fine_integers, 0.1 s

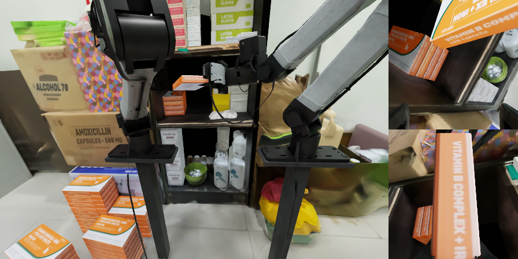R 191 52 719, 35 93 -12, 28 2 96, 21. L 195 237 727, 70 -34 -63, -70 -50 -51, 75. Camera -409 2 788, 91 14 -39, 12 -99 -6
19106,5221,71880,7015,21945,20368,2130,19532,23677,72687,-22803,15089,-13014,7455

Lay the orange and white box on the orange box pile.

22409,7095,72593,5425,19064,19741,1720,19622,23982,72604,-22677,15075,-12873,7526
